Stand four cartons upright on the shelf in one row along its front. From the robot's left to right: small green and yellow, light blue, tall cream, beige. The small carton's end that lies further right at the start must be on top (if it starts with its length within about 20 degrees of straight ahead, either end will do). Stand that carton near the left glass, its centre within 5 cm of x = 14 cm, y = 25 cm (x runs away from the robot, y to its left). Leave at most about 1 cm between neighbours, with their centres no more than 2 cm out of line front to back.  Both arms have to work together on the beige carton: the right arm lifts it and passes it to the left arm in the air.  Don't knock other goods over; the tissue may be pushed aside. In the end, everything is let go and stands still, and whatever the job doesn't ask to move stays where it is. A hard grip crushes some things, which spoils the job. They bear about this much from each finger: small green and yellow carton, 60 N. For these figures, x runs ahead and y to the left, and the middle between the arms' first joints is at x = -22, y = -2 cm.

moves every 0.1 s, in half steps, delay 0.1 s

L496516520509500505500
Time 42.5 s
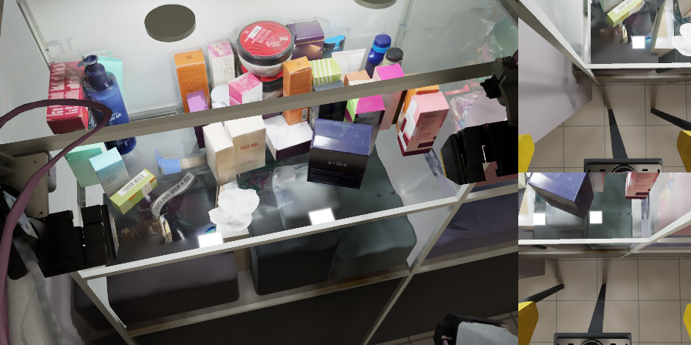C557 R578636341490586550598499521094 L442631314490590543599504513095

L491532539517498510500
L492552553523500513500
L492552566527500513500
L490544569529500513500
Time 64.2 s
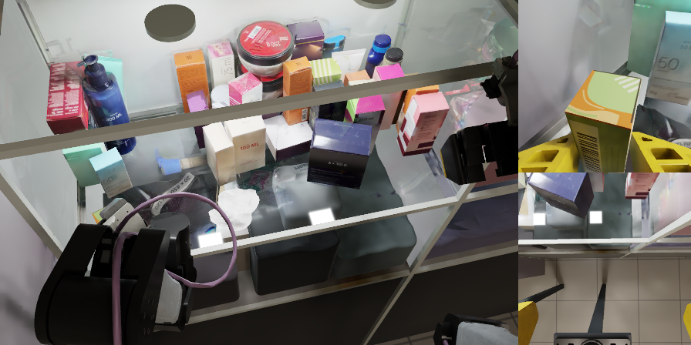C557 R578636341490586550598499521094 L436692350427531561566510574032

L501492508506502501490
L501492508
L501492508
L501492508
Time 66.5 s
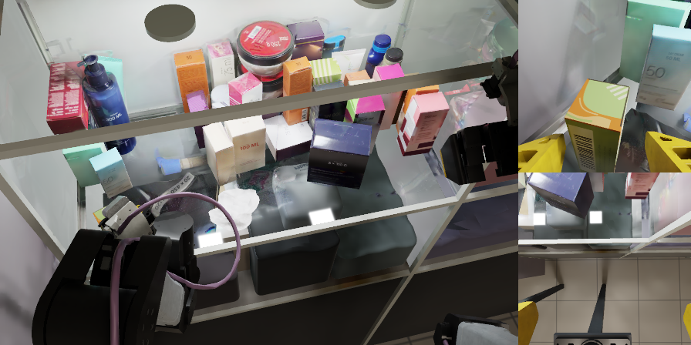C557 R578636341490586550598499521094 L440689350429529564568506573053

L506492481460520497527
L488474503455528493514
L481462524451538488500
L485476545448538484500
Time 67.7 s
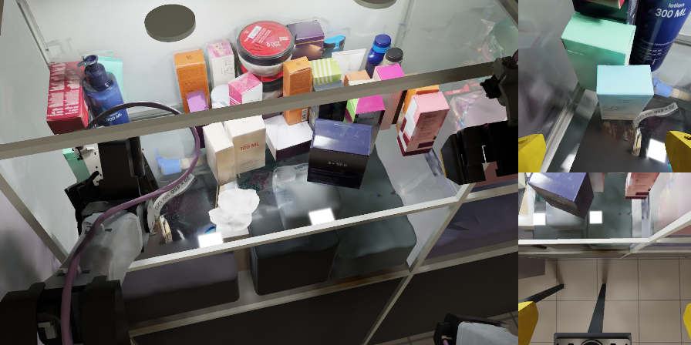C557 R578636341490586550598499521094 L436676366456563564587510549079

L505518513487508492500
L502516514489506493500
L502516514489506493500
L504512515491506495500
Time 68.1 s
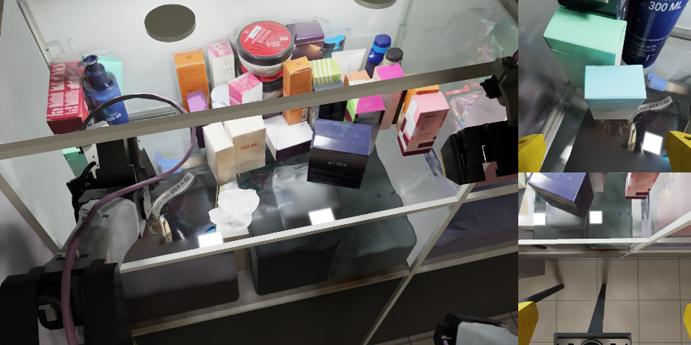C557 R578636341490586550598499521094 L437677369461567563588508546079

L502512516491506495500
L501510510493504495500
L500508504492502497500
L500506500494502499500
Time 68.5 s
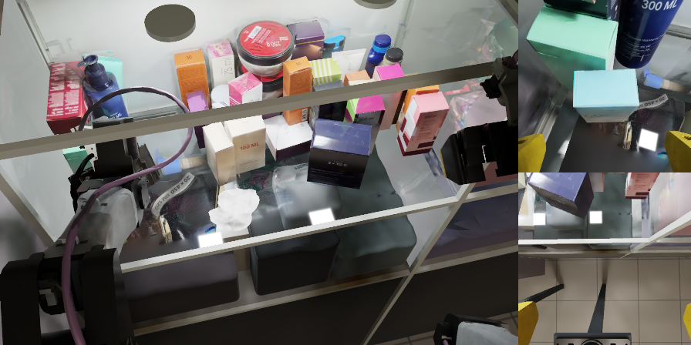C557 R578636341490586550598499521094 L437678372464570562589507544079

L500506498
L500504500
L500504500
L500504500
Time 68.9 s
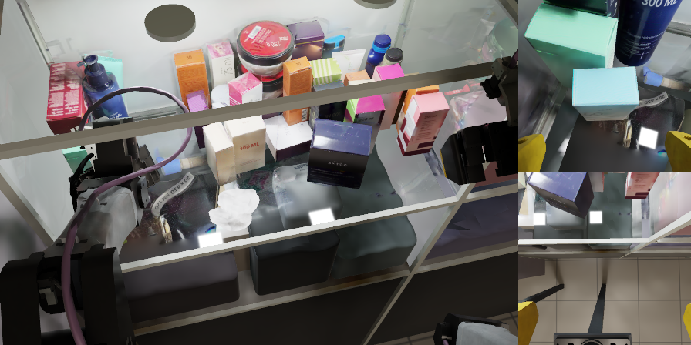C557 R578636341490586550598499521094 L437679372464571561589507544079

hold
hold
hold
hold
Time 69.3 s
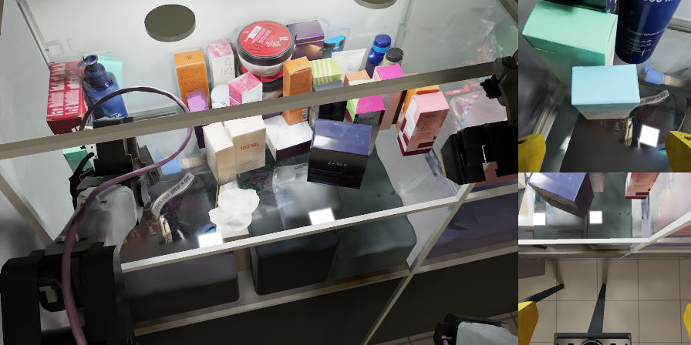C557 R578636341490586550598499521094 L437679371464571561590508544079

hold
L492508519504500500500
L486516535506502501500
L486516537506502501500
L488512533508502501500
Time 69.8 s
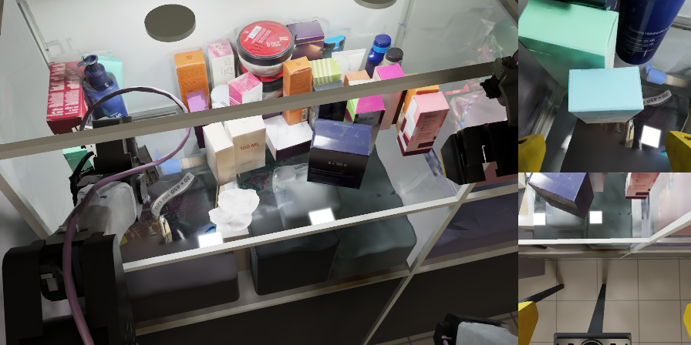C557 R578636341490586550598499521094 L436682373465572560590508543079

L490504531508502501500
L488504531508500501500
L489506527508500501500
L492504519506500501500
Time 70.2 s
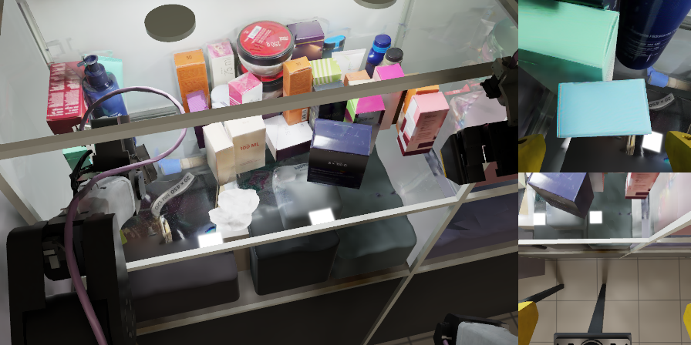C557 R578636341490586550598499521094 L434685377465572560590508543079

L492504515
L492504515
L492506515504498500500
L492506513
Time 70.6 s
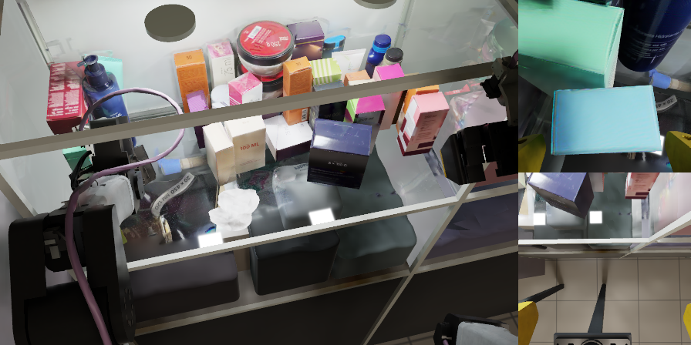C557 R578636341490586550598499521094 L433688378465572560590508543079

L495500511
L495496509
L497494508
L497494508
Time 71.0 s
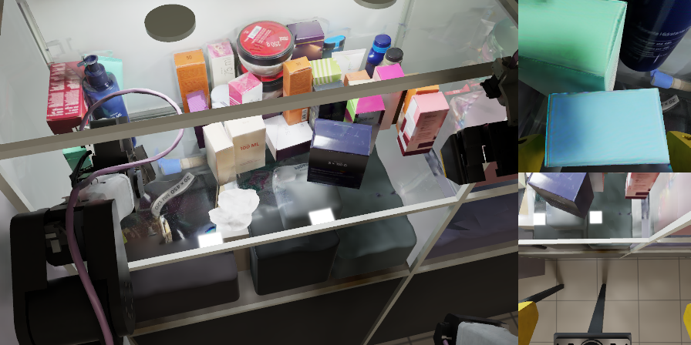C557 R578636341490586549598499521094 L433689379465573559590508543079

L497494508
L497494508
L497496506
L498496504
hold
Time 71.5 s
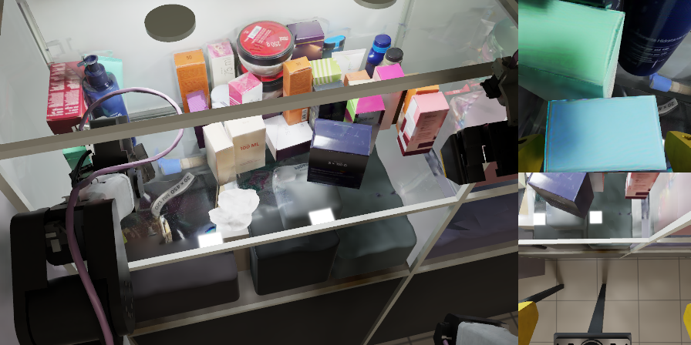C557 R578636341490586549598499521094 L432688380465571560590508543079

hold
hold
hold
L500502498498500500464
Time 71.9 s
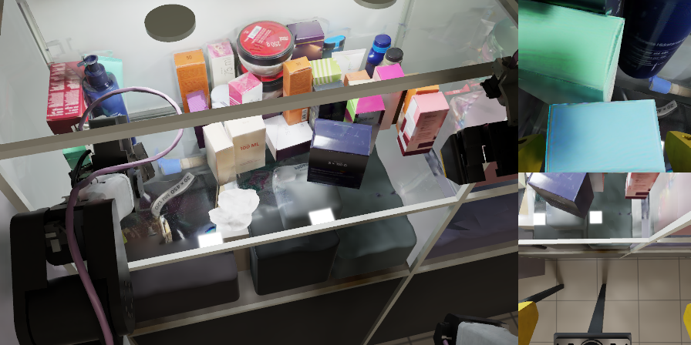C557 R578636341490586549598499521094 L432688380464571561590508543079

L500502498498500500464
L500502498498500500481
L500502498500500500495
L500502498500500500495
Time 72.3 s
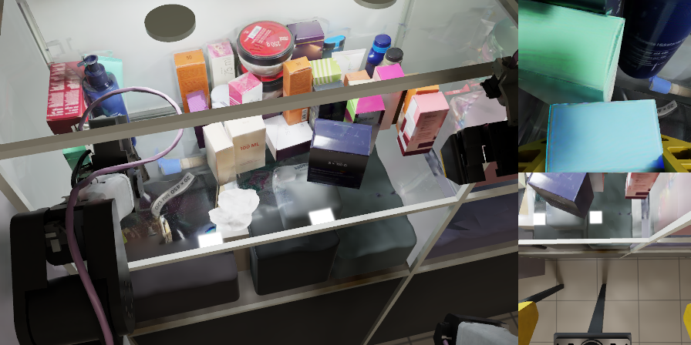C557 R578636341490586549598499521094 L432688380464571561590508543049

L500502498498500500495
L502494484496498500505
L506484470492498499500
L518466466490498501500
L531446463490498503500
L543438457493496505500
L556434454497496506500
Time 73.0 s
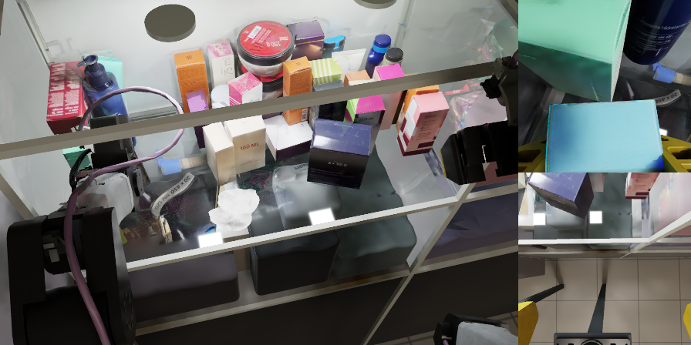C557 R578636341490586549598499521094 L434686376464575556590510543049

L563442443502494504500
L560456433504492504500
L542478438502490504500
L538494432502490502500
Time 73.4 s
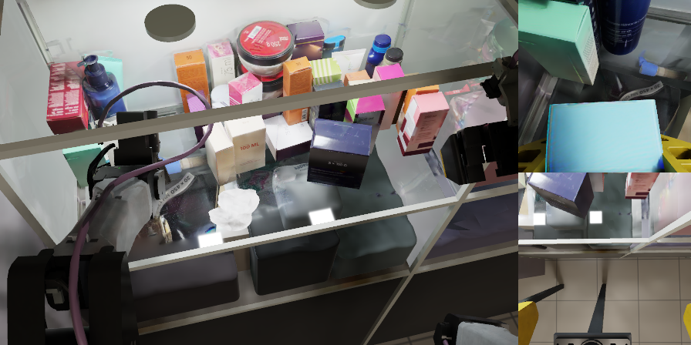C557 R578636341490586549598499521094 L445677370464573558590511542049

L539500428504492502500
L532498437504494502500
L527496443510498499500
L520498446514498498500
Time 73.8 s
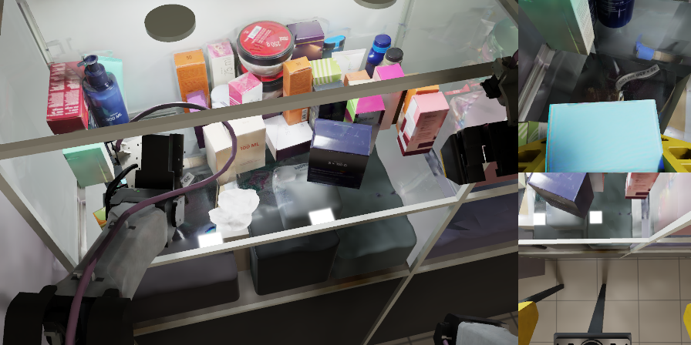C557 R578636341490586549598499521094 L452678361464573558590511542049

L507514442512500497500
L499516454512502497500
L493508477512502497500
L491510491508502499500
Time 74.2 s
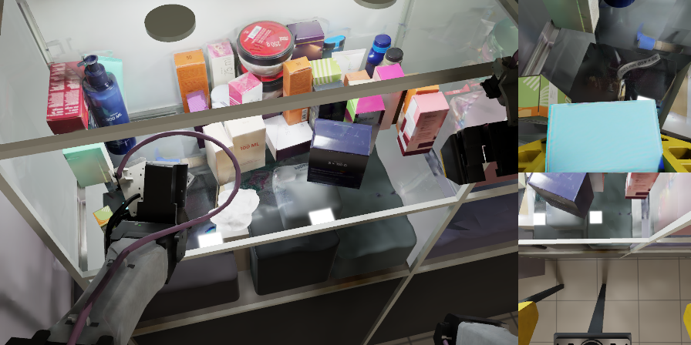C557 R578636341490586549598499521094 L453682352465573559590509542049

L490510501508502499500
L490512501506504501500
L492516499
L494516499
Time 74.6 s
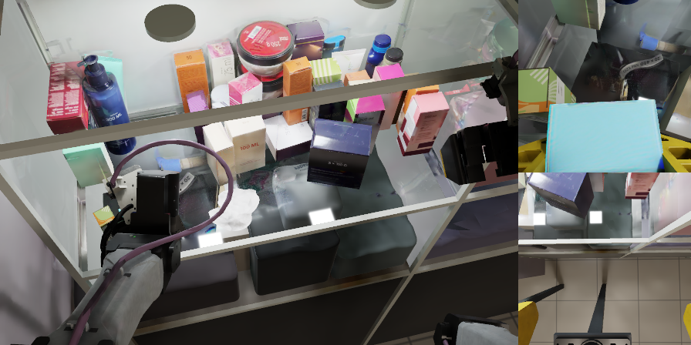C557 R578636341490586549598499521094 L451684351465572560590508543049

L496516500502504500500
L496516500
L494512501
L492508503504500502500
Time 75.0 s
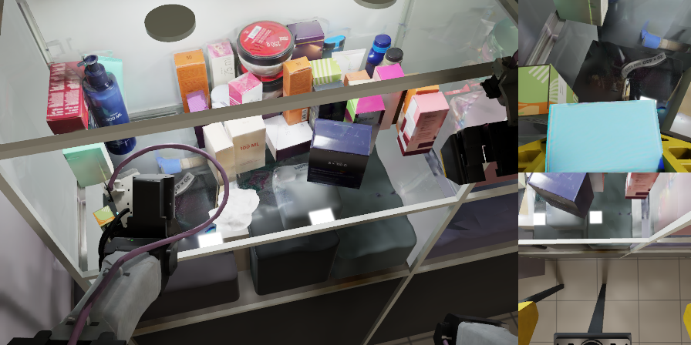C557 R578636341490586549598499521094 L450687351466572560590507543049

L494504503
hold
hold
hold
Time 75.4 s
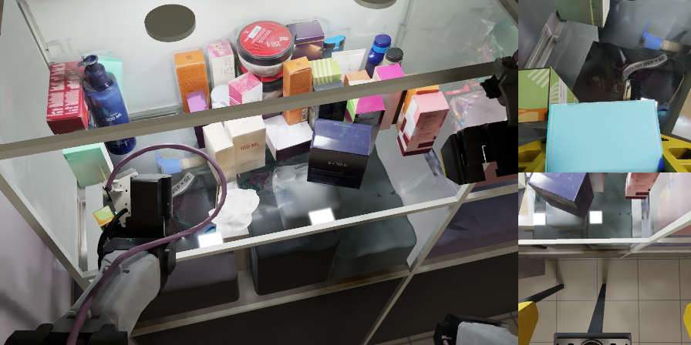C557 R578636341490586549598499521094 L449687352465572560590507543049

hold
hold
hold
L500496500
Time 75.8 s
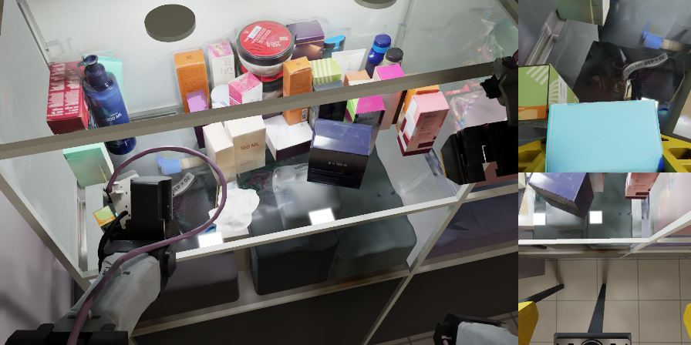C557 R578636341490586549598499521094 L449688351465572560590508543049

L500494500
L500494500
L500496500
L500496500
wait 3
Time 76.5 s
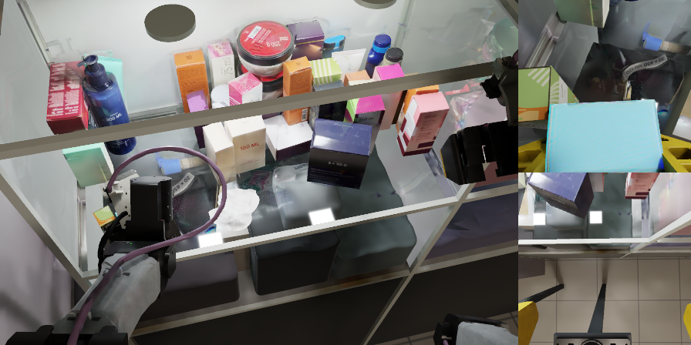C557 R578636341490586549598499521094 L449687351465571561590508543049

hold
hold
L500500498500500500519
L500500500500500500519
L500502498500500500512
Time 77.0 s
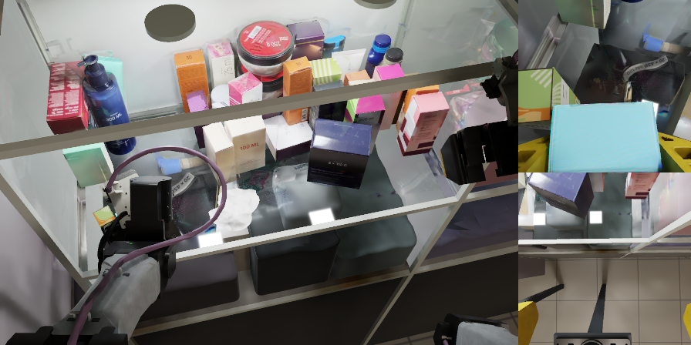C557 R578636341490586549598499521094 L449687351465571561590508543060

L500506498
L500506496
L500506496
L508500485
L511492473494500499500
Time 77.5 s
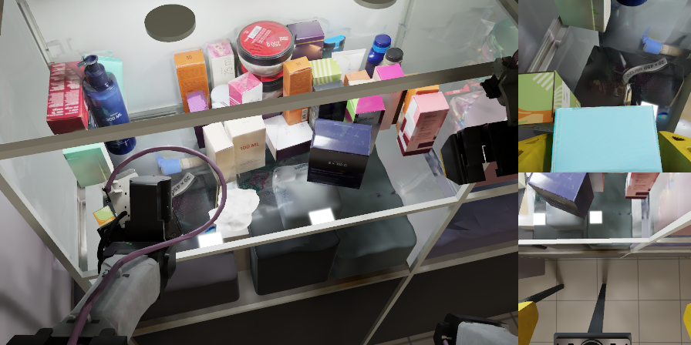C557 R578636341490586549598499521094 L448687351464570562590508543066

L514476465496496498500
L517466462496494498500
L524464465501490494528
L534464470505488491528
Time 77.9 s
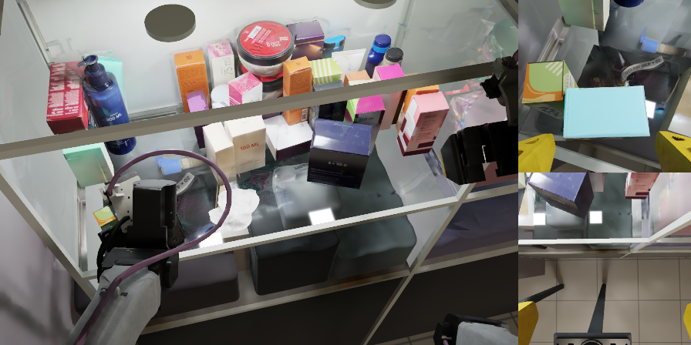C557 R578636341490586549598499521094 L451683347465570562590507543073

L553474494510490487514
L567484514512492483500
L548492518508492487500
L547494530510494487500
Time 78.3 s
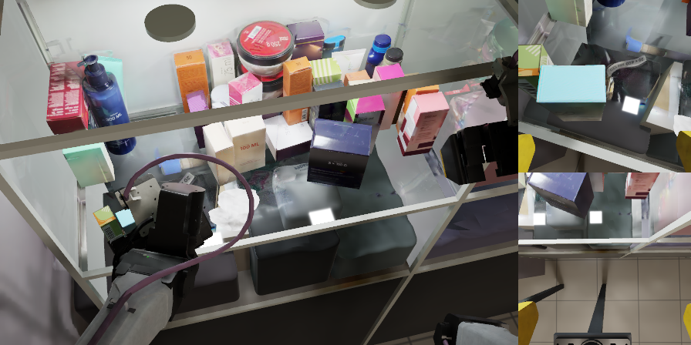C557 R578636341490586549598499521094 L460680346468569565590501543094

L551492544514496486500
L564488556518500484500
L571492565520502484500
L570494569520504484500
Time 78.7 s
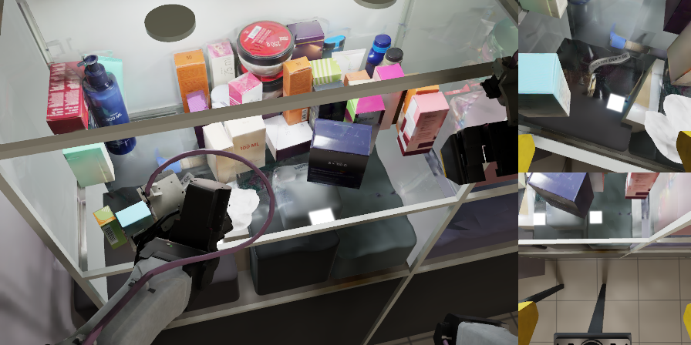C557 R578636341490586549598499521094 L469682350473568568591495542094

L568496571518504484500
L562504574516506486500
L561512580514508486500
L552514571512508485500
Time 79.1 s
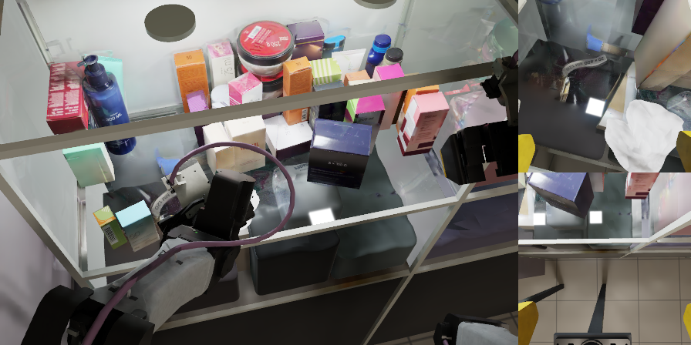C557 R578636341490586549598499521094 L477685359478566572592489538094

L547522562510508487500
L542526551509508489500
L539528547507510493500
L532516536505508493500
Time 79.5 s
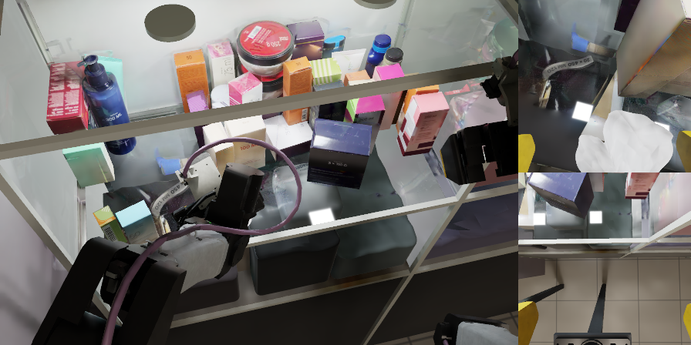C557 R578636341490586549598499521094 L481691366481565573592486536094

L525510527505506495500
L522510521505506495500
L518518516502506496500
L515524510498506498500
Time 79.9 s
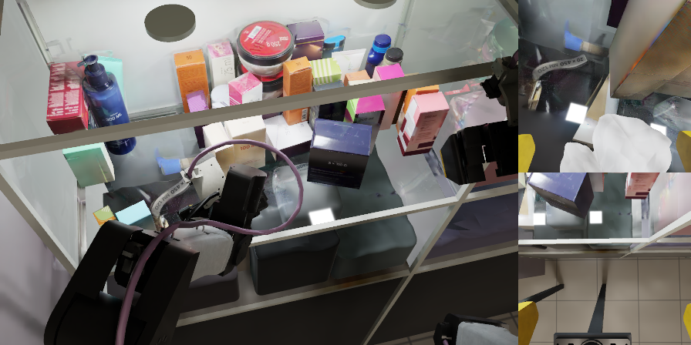C557 R578636341490586549598499521094 L483694368482564575592484535094

L513524508
L512526503
L510528501496504500500
L510532499494504501500
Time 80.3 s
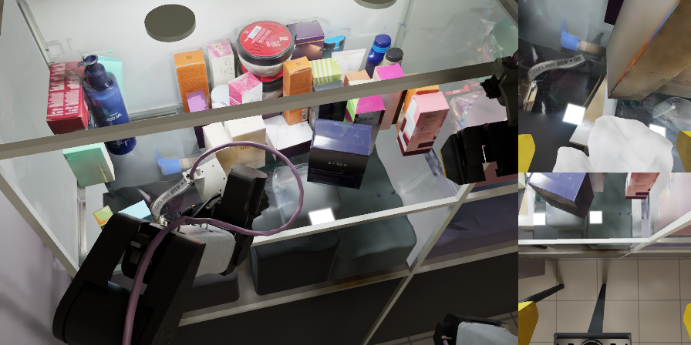C557 R578636341490586549598499521094 L484696369483564575592484535094

L508528497494504501500
L508524497494504499500
L508516499
L508516497
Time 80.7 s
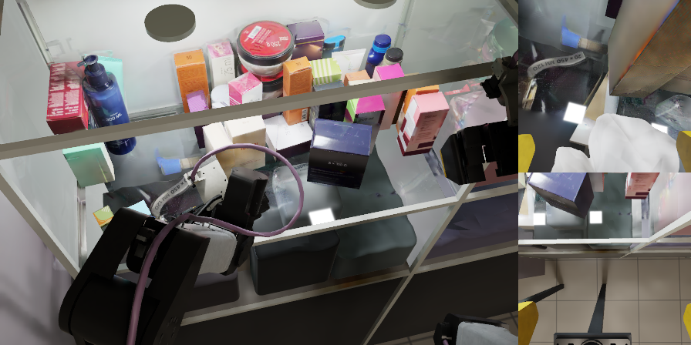C557 R578636341490586549598499521094 L484698370483564575592484535094

L508516497
L508516497
L506514497
L506510499
L504504498
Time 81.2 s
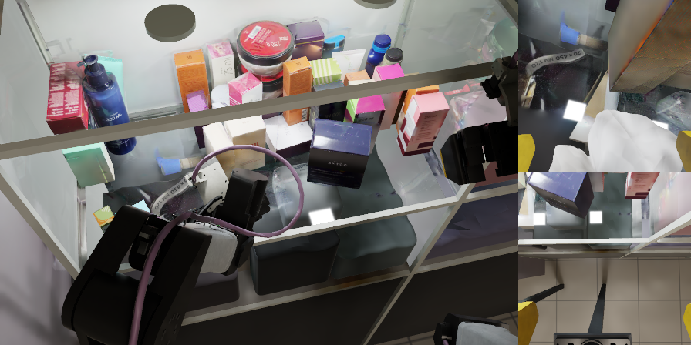C557 R578636341490586549598499521094 L484699369484566574593484534094

hold
hold
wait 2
L509500505502496500500
L521500511502492500500
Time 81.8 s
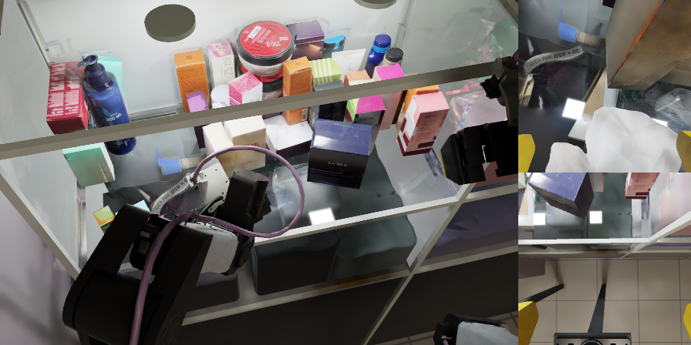C557 R578636341490586549598499521094 L485700369485566573593484534094

L543500513502492500500
L560496517500490500500
L569496514500492500500
L563498511498490500500
